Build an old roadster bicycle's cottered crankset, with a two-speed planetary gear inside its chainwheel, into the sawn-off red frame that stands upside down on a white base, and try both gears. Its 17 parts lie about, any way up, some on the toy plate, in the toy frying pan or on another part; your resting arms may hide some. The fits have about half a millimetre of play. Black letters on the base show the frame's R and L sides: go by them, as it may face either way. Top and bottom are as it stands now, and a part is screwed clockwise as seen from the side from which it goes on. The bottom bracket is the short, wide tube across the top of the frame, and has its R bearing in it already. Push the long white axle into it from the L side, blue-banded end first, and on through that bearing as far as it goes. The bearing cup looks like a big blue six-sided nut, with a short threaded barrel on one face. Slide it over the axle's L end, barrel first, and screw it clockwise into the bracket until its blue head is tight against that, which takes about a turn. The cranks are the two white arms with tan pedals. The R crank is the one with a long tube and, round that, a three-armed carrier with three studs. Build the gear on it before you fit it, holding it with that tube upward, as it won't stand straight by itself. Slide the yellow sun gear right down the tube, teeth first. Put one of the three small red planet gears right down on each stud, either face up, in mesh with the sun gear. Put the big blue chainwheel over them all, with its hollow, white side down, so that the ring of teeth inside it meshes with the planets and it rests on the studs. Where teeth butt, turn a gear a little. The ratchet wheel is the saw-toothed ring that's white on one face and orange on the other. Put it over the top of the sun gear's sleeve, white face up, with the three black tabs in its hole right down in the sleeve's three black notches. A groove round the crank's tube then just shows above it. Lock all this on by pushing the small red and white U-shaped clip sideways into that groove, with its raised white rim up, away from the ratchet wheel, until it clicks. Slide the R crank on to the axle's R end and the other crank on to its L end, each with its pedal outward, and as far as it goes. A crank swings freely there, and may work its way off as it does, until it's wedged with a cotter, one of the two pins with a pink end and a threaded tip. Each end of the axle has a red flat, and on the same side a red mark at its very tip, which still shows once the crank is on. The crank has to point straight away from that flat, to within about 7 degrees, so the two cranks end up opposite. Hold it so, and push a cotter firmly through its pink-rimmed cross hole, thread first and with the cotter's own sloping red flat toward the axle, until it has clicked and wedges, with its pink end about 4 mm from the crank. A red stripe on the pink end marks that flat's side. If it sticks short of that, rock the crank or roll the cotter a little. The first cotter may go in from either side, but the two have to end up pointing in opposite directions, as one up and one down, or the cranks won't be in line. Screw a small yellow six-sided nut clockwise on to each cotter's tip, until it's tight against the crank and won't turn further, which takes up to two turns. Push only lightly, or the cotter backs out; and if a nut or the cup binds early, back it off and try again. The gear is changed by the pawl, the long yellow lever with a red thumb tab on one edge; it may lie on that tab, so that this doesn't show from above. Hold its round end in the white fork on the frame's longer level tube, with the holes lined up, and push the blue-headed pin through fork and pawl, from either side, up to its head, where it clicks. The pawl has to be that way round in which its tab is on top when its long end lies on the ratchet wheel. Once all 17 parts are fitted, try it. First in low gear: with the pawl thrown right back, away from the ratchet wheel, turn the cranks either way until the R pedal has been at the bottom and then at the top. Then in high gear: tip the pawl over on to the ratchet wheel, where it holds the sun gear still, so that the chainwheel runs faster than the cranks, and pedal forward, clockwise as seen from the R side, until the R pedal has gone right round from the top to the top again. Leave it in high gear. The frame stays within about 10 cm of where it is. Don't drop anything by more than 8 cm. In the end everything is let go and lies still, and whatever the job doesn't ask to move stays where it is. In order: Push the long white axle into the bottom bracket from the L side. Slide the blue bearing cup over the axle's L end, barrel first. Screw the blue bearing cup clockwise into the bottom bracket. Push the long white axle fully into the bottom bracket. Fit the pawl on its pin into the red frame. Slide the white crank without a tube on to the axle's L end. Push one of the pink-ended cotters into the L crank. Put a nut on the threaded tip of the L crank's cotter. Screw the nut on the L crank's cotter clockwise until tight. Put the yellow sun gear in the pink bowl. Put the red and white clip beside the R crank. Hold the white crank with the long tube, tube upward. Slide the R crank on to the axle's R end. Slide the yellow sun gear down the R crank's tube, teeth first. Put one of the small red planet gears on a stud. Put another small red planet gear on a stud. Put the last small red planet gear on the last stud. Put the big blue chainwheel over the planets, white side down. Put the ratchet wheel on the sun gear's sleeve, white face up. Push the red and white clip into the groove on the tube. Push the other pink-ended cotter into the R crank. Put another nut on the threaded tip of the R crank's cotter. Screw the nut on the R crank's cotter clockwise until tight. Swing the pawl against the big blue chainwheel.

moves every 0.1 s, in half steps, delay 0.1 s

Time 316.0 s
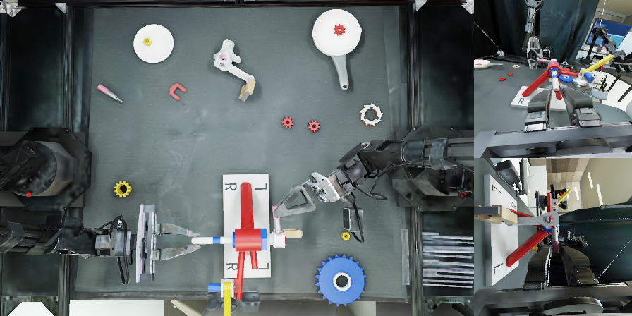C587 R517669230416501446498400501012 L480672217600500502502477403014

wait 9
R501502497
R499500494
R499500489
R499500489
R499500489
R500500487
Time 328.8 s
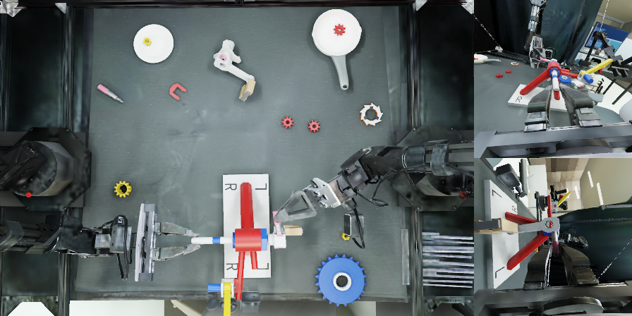C587 R517669228416501446497400502012 L480672217600500501501472404014

R497504499 L502500499
R496502502
R497502499
R497502499
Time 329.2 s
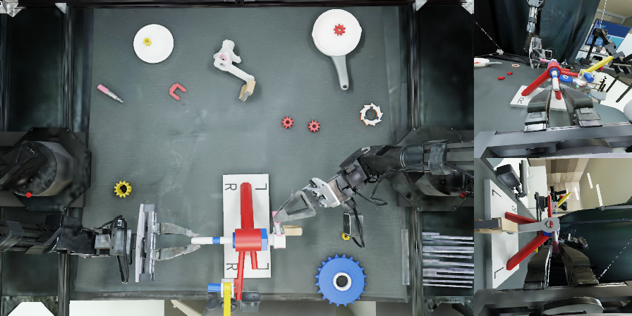C587 R517669228416501445498400502012 L480672217600500502502475403014

R500504500
R498504501
R498504501
R501504497501500493500
R503504496499500485500
R504502494500500487500
R504502494501500493500
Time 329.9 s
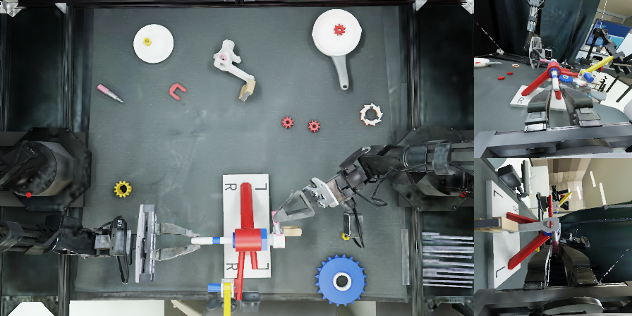C587 R517669228416505446494400501012 L480672217600500502502475403014

R503502492500498504500
R501500493499498512500
R504502494499500516500
R504500496498500519500
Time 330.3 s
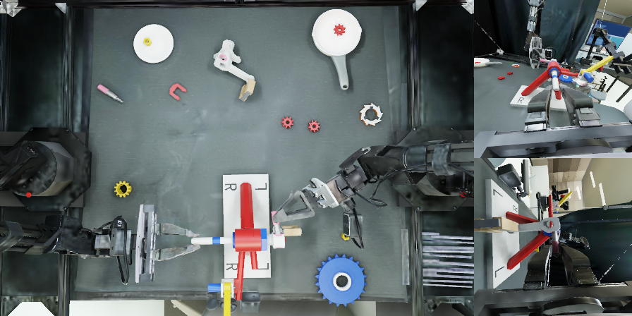C587 R517669228416502446497400501012 L480672217600500502502475403014

R504500496499498512500
R504504494
R504502494499498494500
R504504494499500485500
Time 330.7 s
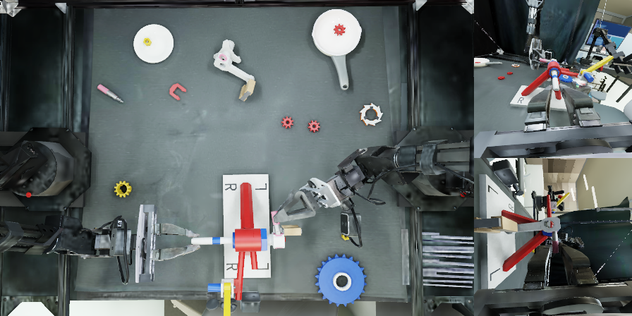C587 R517669228416497446503400501012 L480672217600500502502475403014

R504502494499498480500
R506504495498498479500
R504504496500498487500
R502502495501498493500
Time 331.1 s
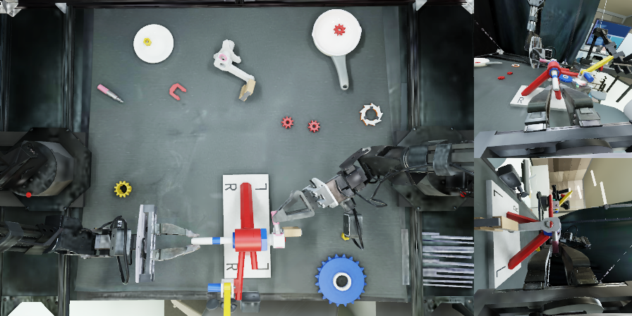C587 R517669228416505446493400502012 L480672217600501502502475403014

R504500494500498504500
R502498495500500513500
R504498494499498512500
R504502494
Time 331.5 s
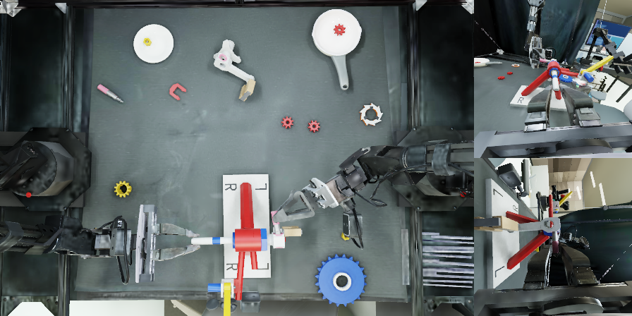C587 R517669228416503446496400501012 L480672217600501502502475403014

R504502496
R504500498
R500500500
hold
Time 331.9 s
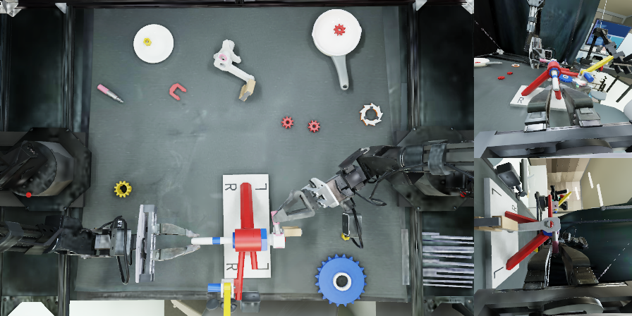C587 R517669228416501446498400501012 L480672217600501502502475403014

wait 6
R502500499
hold
R504498498
R504498498
R503498496
R504500496
R504498496
R504498496
R504498496
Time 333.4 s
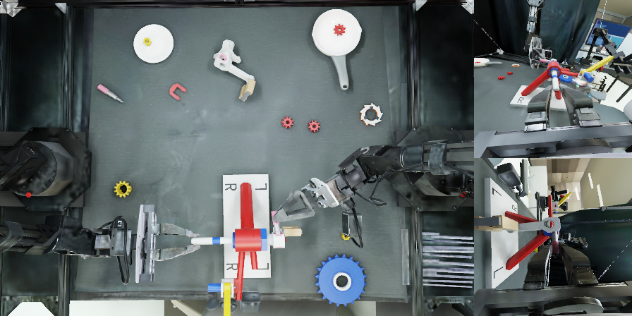C587 R517669228416502446498400501012 L480672217600501502502475403014

R504498498
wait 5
R501498497
hold
hold
hold
R501500497500502500508
hold
hold
R502500499
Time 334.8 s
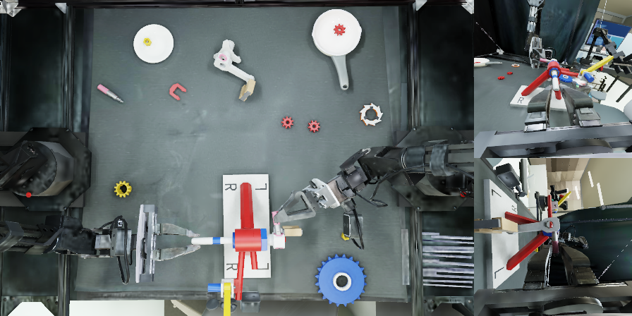C587 R517669227416501446497400502012 L480672217600501502502475403014

R502502499
hold
R499504498
R499504498
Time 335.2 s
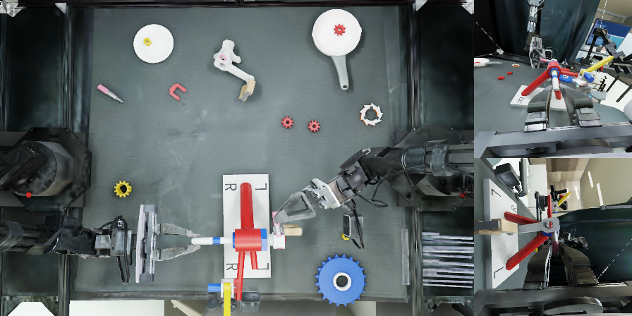C587 R517669227416501446498400501012 L480672217600501502502475403014

R497504499
R497506499
R497504499
R499502498
hold
R499500498
R502502499
hold
R502502499
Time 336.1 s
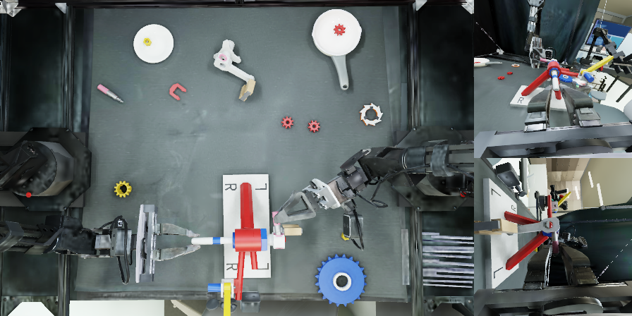C587 R517669227415501447498400501012 L480672217600501502502475403014

R502504499
R500504500
R497506499
R497502499
R500502500
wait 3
R498502501
hold
R499502503
R500500500
R500500500
hold
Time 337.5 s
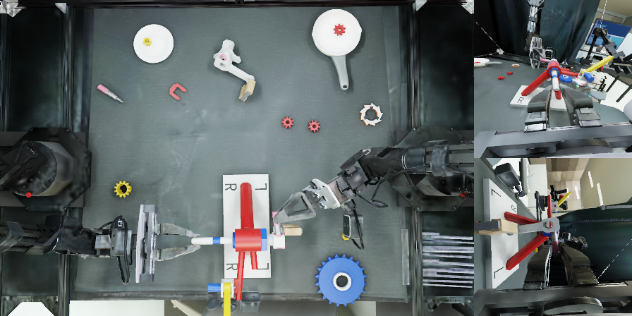C587 R517669227415501447498400501012 L480672217600501502502475403014

hold
hold
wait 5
R498500505501500502506 L498500501487500500506
R496500511 L500500500472500498500
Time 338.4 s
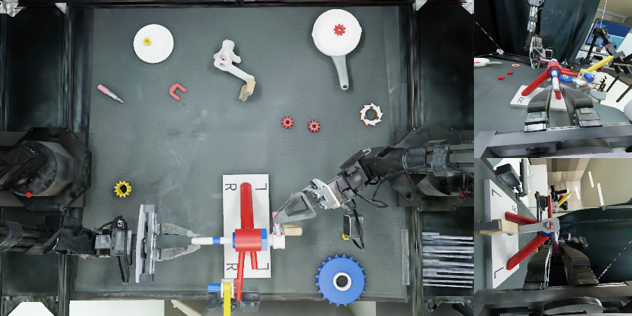C587 R517669227416502446497400501012 L480672217600501502502474403014

R497504513 L500500500477500498500
R496504518 L499500503490500498500
R495504516
R495504516
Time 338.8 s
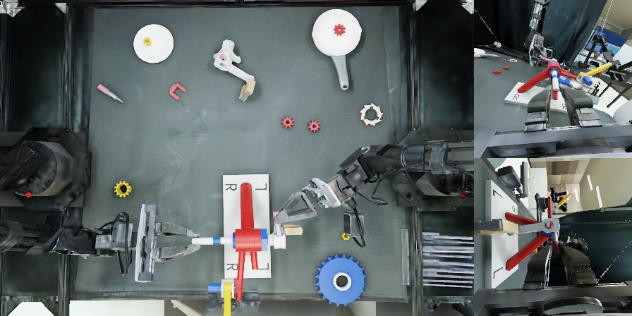C587 R517669227417501444498400501012 L480672217600500502502463407014

R494504514
R494502514
R496504513
R495504516
R496502513
R497502513
R496504513
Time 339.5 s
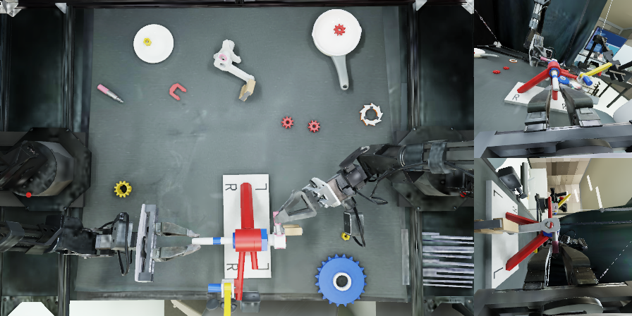C587 R517669227417501444498400501012 L480672217600500502502463407014

R496502511
R498500510
R497500508
hold
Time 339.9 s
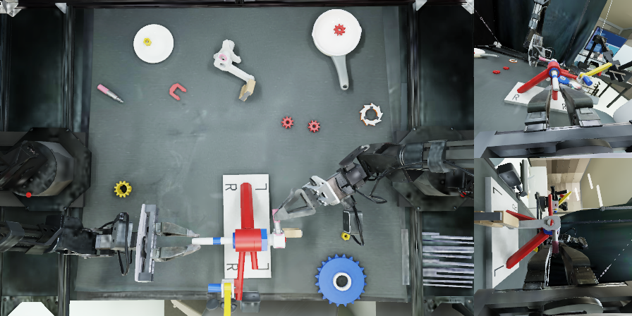C587 R517669229416501445498400501012 L480672217600500502502463407014

hold
hold
R501502497498500496500
R503500492498500492500
R503500487499498494500
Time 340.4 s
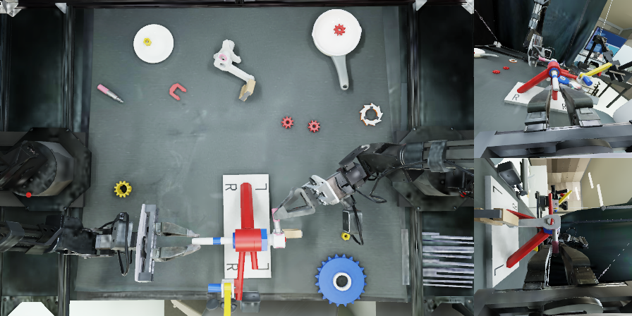C587 R517670229416502446497400501012 L480672217600500502502463407014

R503498483
R504498482499496503500
R505498479499496507500
R506498477499496512500
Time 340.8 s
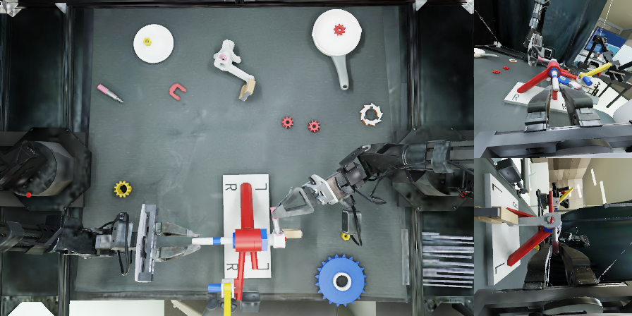C587 R516670230415503448496400500012 L480672217600500502502463407014

R506498477497494513500
R508500476497494508500
R508500476499494503500
R508500476500492496500
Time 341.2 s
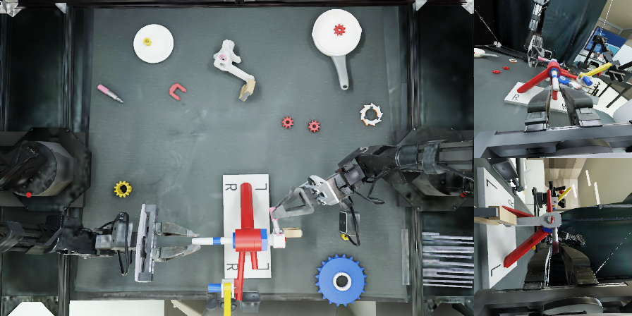C587 R516669230414498449502400501012 L480672217600500502502463407014

R509502473500492491500
R509502473498492487500
R511500472498492487500
R512500470500490491500
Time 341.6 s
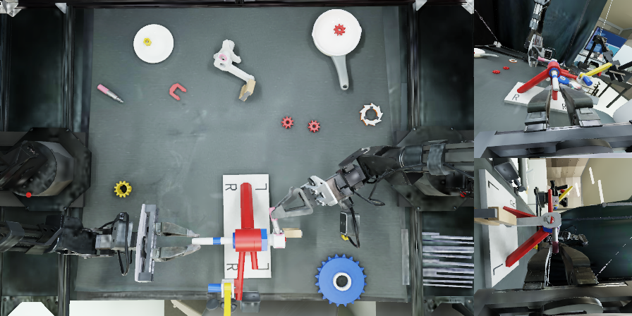C587 R516670229414502449497400501012 L480672217600500502502463407014

R511500468500490496500
R510498470500490504500
R510498470500490509500
R510498470499490512500
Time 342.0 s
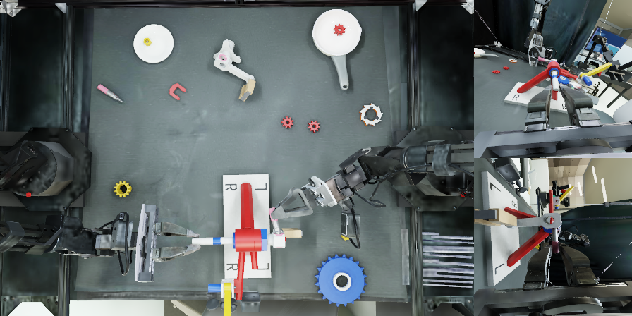C587 R516670229414503449496400501012 L480672217600500502502463407014

R511500472499492512500
R511498472497490508500
R511502472499490503500
R511502472498490496500
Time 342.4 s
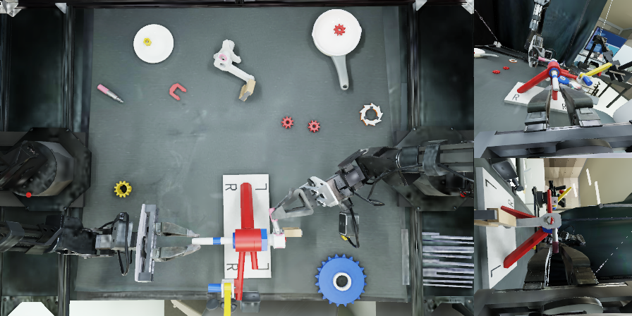C587 R516669229414498449502400501012 L480672217600500502502463407014

R510502475500490491500
R510500475499490494500
R509500478500492496500
R510500479499492498500
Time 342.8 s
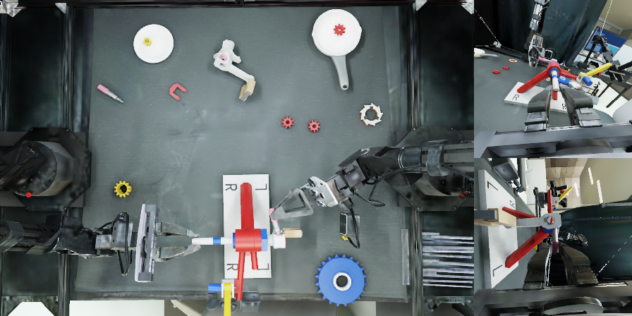C587 R516670229414500449499400501012 L480672217600500502501463407014

R510500479499492498500
R500500500500500500500
R500500500
hold
R503502496
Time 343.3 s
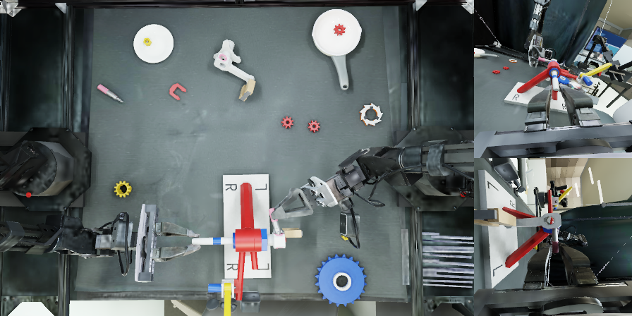C587 R516670229414501449499400501012 L480672217600500502501463407014

R503500496
R503500496
R503500496
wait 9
R501502497500498500490
hold
hold
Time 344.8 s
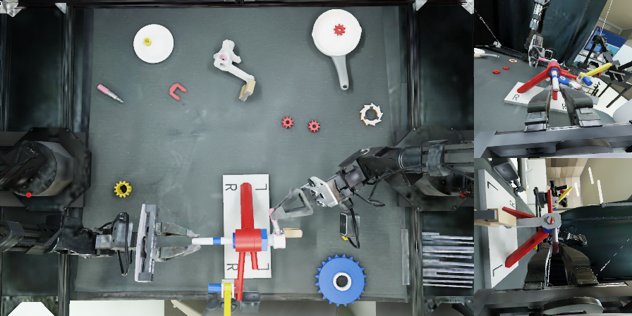C587 R516669229414500449499400501012 L480672217600500502501463407014

hold
hold
R502500499502504499490
R504502500501506497490
R504500500502510499490
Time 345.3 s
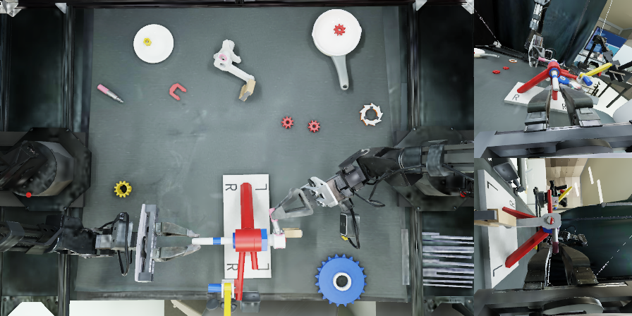C587 R516670229413500450499400501012 L480672217600500502501463407014

R505500502502514499490
R505500502502516499490
R505500502501516497490
R504502504501516497490
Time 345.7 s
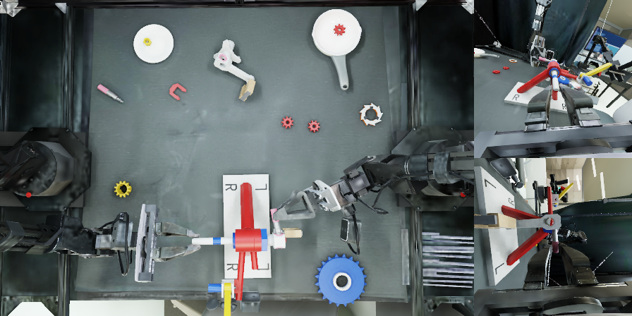C587 R517669229410501456499400501012 L480672217600500502501463407014

R505502506501516497490
R504502509501514497490
R504504512501514497490
R503502510502510499490
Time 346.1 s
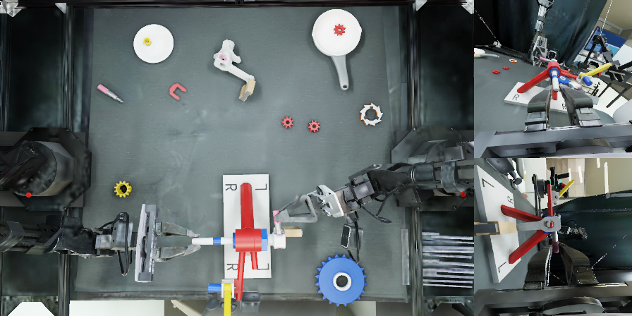C587 R518669228407502462498400501012 L480672217600500502501463407014

R502502508502506499490
R500502509
R500504509
R499502507
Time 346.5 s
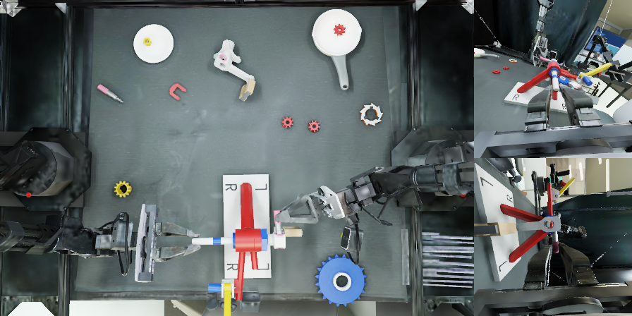C587 R518669228407502464498400501012 L480672217600500502501463407014

R499502507
R500504509
R500502504
R498502505
